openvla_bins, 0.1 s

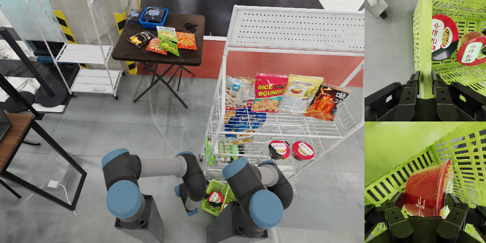R 419 708 1650, -41 70 59, -74 12 -66, 69. L 174 597 1607, 32 66 68, 84 14 -53, 17. Camera 1849, 2 -56 -83

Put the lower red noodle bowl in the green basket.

128 129 129 128 128 128 86 128 128 128 128 128 128 1
